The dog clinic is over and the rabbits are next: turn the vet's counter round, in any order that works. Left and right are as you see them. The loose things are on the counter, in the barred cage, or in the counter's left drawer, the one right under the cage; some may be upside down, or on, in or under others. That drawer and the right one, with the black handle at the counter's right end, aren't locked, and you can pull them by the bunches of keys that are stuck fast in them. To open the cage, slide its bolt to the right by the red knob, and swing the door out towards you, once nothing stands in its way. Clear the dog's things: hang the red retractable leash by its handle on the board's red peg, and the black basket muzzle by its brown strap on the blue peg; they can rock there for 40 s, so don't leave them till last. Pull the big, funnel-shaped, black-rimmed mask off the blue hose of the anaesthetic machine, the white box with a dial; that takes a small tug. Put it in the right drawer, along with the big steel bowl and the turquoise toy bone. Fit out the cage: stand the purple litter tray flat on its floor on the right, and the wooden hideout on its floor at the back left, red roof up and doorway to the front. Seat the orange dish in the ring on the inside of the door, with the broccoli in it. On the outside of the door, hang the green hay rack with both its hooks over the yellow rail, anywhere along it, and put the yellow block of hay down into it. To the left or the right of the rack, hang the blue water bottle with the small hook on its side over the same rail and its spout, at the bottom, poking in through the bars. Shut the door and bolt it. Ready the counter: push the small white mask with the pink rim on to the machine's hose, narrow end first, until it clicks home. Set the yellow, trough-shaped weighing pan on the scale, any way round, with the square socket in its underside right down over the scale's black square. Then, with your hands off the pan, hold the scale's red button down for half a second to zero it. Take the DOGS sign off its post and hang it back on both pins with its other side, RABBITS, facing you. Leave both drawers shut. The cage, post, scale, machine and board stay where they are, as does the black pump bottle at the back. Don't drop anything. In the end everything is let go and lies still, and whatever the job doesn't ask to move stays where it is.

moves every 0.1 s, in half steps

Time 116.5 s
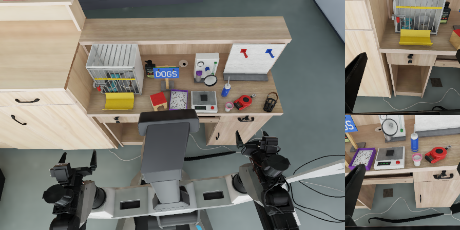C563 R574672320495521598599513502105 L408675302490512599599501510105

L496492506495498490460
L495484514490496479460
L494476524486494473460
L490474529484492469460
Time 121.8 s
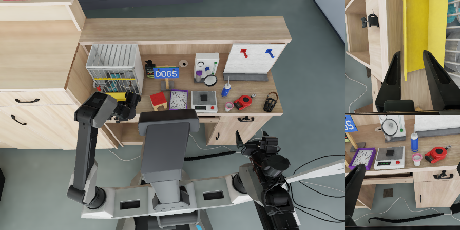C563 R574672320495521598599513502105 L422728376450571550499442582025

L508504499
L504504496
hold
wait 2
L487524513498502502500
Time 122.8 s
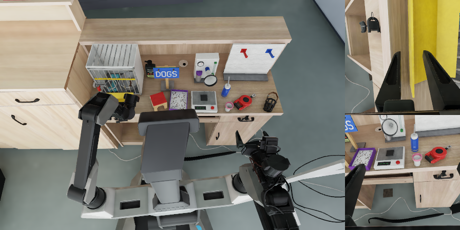C563 R574672320495521598599513502105 L419737380451571550501443582025

L476534526
L474532520
L480526520
L485516517
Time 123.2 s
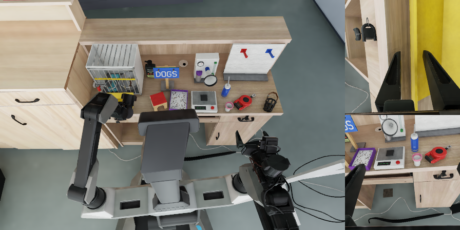C563 R574672320495521598599513502105 L415743384450571550501443582025

L489508507498500500475
L498500506500500500475
L498498504500500500489
hold
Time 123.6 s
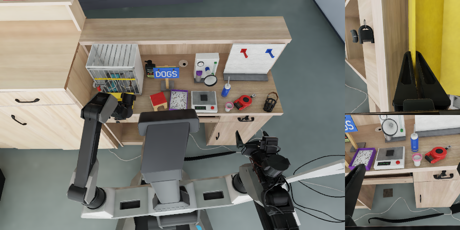C563 R574672320495521598599513502105 L415743385450571550501443582003

hold
hold
L493474493
L487450489
L489458493
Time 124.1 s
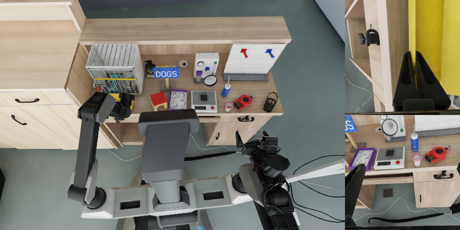C563 R574672320495521598599513502105 L414739383451572548501445584003

L496476504
L500494502
hold
hold
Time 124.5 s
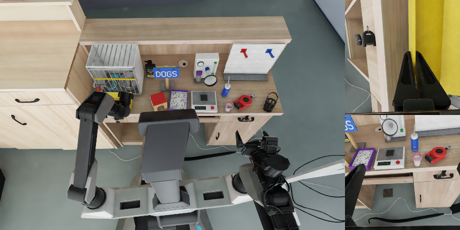C563 R574672320495521598599513502105 L413738383451572549501445583003

L500496502
L500496502
R496498506495494490460 L516488495502512500498
R489498509492488479460 L533478487502524498498
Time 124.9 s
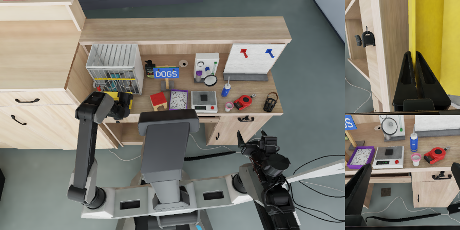C563 R573672321494522597600508504082 L414737383453572551506445583003

R483498515486482473460 L546472476500532496498
R482500519484482471460 L555468470500538498498
R482502521482480470466 L557468470500538498498
R484504521482480470482 L557470468500538498498
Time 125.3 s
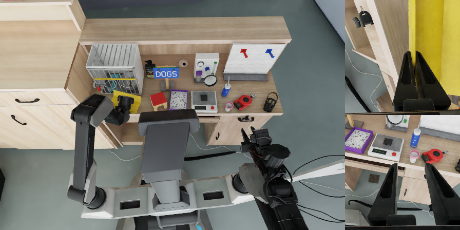C563 R570671324487532594598487518028 L424731378469573561526445579003

R480504522484476471495 L556470472500538498498
R478504524484476471500 L556472474498538496498
R478508524484474471500 L558476481500538496498
R478510524484474473500 L558478483502538498498
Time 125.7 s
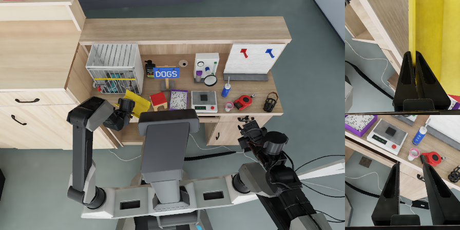C563 R566671328480543588588469536026 L436726373488574567546445569003

R478512524484472473500 L559482485502540498498
R480512526486472473500 L559482487500540498498
R484512529488476475500 L559484491502538498498
R482514527488472477500 L559486493502538498498
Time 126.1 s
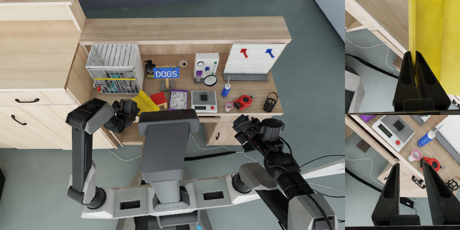C563 R561673333471553580571456555026 L447724371507573567564445553003

R478518526488468477500 L561490495504538498498
R484520529488472477500 L560492499504538498498
R480520528488470477500 L562494503504538496498
R479522530490468479500 L562496505504538496498
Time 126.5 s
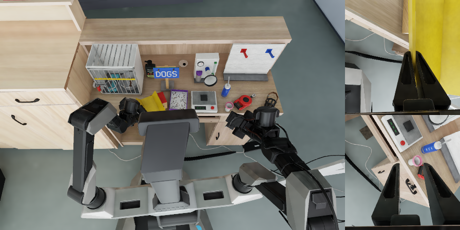C563 R557675338465562570548448571026 L459722371527572564575443532003

R476524528489466481500 L562500507504538498498
R480528528489466481500 L563502509502538498498
R478528528491464483500 L563504511502538498498
R478532528491466485500 L563504511504538498498
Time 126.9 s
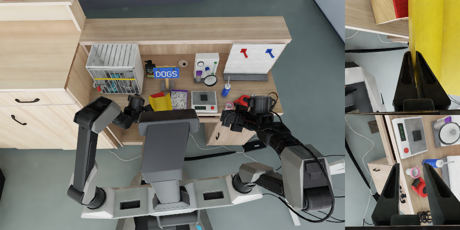C563 R552679343457570558521445581026 L471723372544570556581442509003

R478534528491464485500 L563504509504538498498
R478536528491462487500 L565504509504538498498
R478540526493464489500 L563502511504538498498
R478542526495464490500 L563502511502538498498
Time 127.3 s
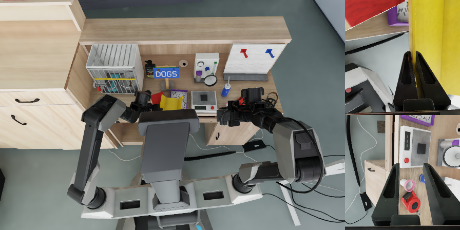C563 R548685349451575544493446584026 L484724374558569543580442485003

R476544526495462492500 L563502511502538498498
R476546524495462494500 L565502509504538498498
R476550522495462494500 L565502509504538498498
R476552520494460496500 L565502509502538498498
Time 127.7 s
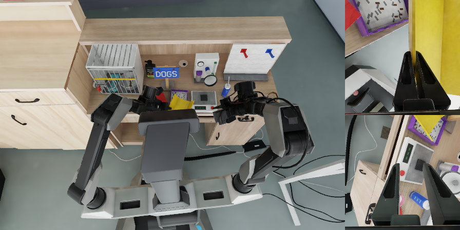C563 R543692353444577530467446578026 L496725375568568527573443462003

R474554520496460498500 L563500511502538498498
R476558518496462500500 L563500509504538496498
R485540509496478500500 L542500507502522496498
R487538507496482502500 L530500504502516498498
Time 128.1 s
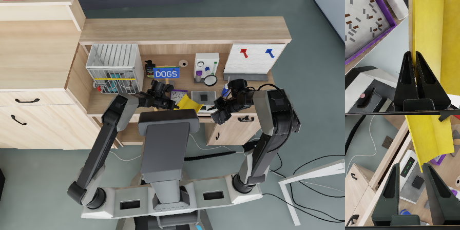C563 R540700356439578517450446568026 L505725377573567513562443447003

R485534507500476502500 L526500502500516500498
R485538507500478502500 L528498504500516498498
R490528503498486502500 L522498500500510498498
R492522503498488502500 L512498499
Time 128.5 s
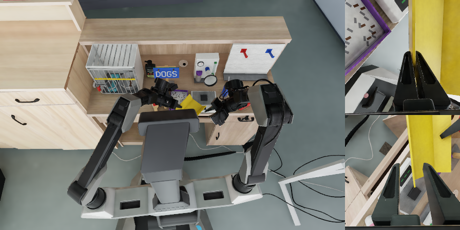C563 R537706357437577510443445561026 L509725377574567508558443442003

R492518503500488502500 L506498498
R492518501500490502500 L504498498
R492518499500490502500
R492516501500490502500
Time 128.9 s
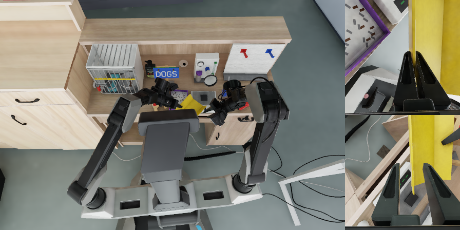C563 R536709357435576506439444556026 L509725377574567508558443441003

R494516504500490502500
R494516502500490502500
R496510500
R498504500
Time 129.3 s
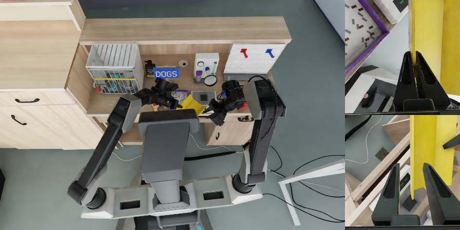C563 R536711358434575503437443553026 L509725377574567508558443441003

hold
hold
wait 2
R481520507
R467534511498500498500
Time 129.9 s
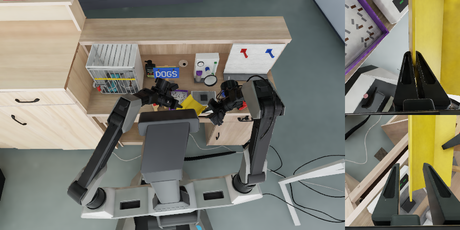C563 R534712359434575503437443553026 L509725377574567507557443441003

R471532506
R476530500
R478528504498498500500
R478528502
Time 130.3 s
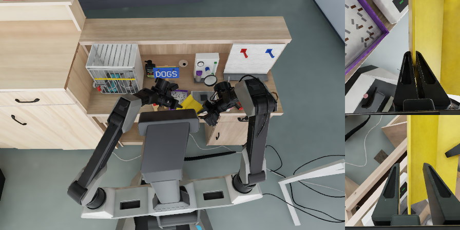C563 R529717360434575501436444552026 L509725377574567507557443441003

R482526499
R488516499
R492512499
R492514499
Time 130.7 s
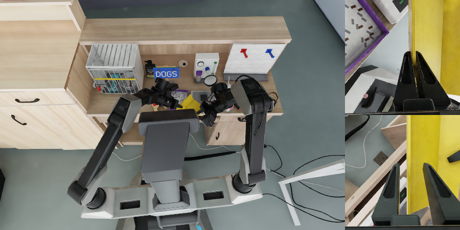C563 R526720360434575501436443552026 L509725377574567507557443441003

R490516499
R490516497
R490516497
R494512498
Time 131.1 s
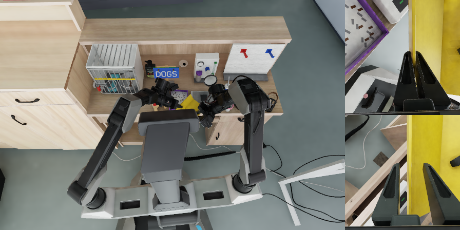C563 R524722360434575501436443552026 L509725377574567507557443441003

R498506498498500498475
R500502500500502498475
R500502500500502500489
hold
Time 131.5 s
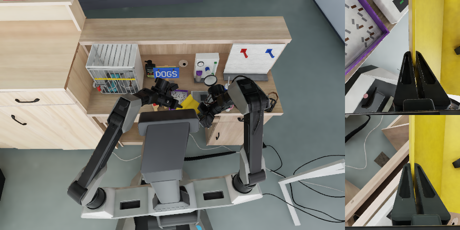C563 R524723360435576501436444553003 L509725377574567507557443441003

hold
hold
hold
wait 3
L500500500500500500518
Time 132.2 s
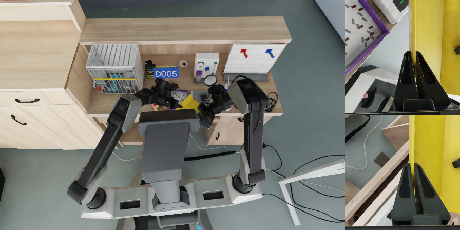C563 R524723360434575501436444553003 L509725377574567507557443441005

L500500500500500500518
L500500500500500500512
L496502502
L496502504
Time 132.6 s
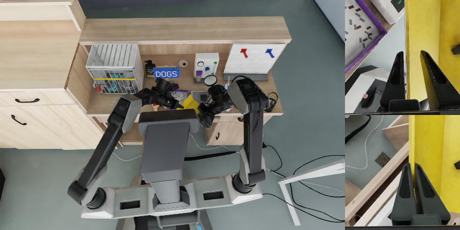C563 R524724360435576501436444553003 L510725377574567507557443441019

L496502502
hold
L478484498
L456464496
L442448497
L438444501504496500500
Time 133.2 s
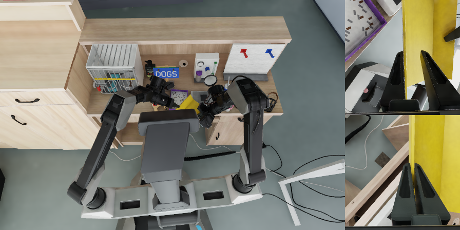C563 R524724360435576501436444553003 L502718375574567507557443441019

L458464499
L456474492506494502500
L443474485508490505500
L443478483505488506500
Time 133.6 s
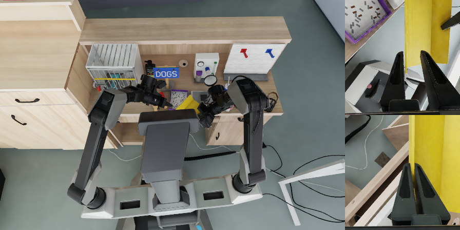C563 R524724360435576501436444553003 L493712373573568513560446441019

R505504510498508500499 L441472487511484507500
R508508521498516502499 L437476481513482509500
R510512525498518502498 L436480477509482509500
R516516525496522502499 L434478479511482509500
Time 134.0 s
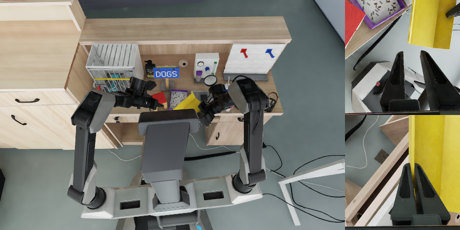C563 R525724364434575507443444560003 L482707370567570527570455444019

R518516528494524502499 L432478478513480509500
R518516530496524504499 L430476474513478509500
R513512519498516502499 L455484484507486507500
R515512519498516502499 L455484484507488507500
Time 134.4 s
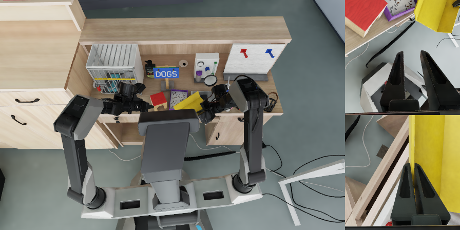C563 R528727369434574514453445569003 L471703367559570540578463450019

R516512525496522504498 L441482483511484507500
R519514534498526504499 L428476476513480509500
R515512519498516500499 L455482486509486507500
R515510519498514500499 L457484485508486505500
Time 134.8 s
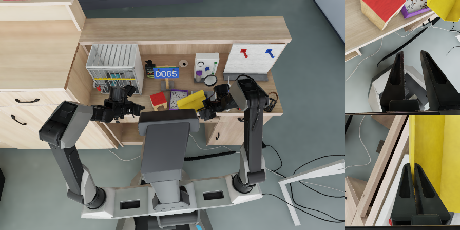C563 R530728373435573521463446575003 L461699364552570550584470455019

R516510527498522502499 L441482481511482507500
R519510536500526500499 L428476476513478509500
R513508519500516500499 L455482486510486505500
R513506519500514500499 L457484485507488507500
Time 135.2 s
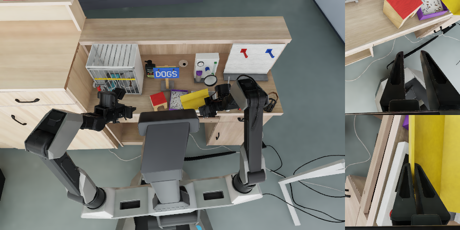C563 R533729378438573529474446580003 L451695360543567560590476463019

R516506529502522500499 L441482481511484509500
R519506538504526500499 L430474476515480509500
R512504521502514500499 L453484486510486505500
R513504519500514500499 L455486484507486507500
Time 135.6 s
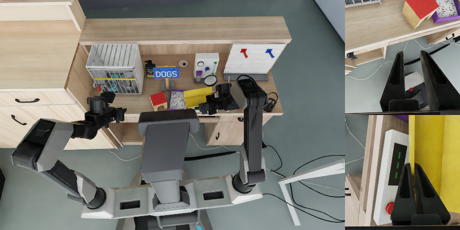C563 R535730384443573538487446583003 L440691357532564570595484472019

R516502529502522500499 L441482481511482509500
R517500534504524500499 L436474477513482509500
R510500521504516500499 L455482484509486507500
R509508513502508500499 L463488489508488505500
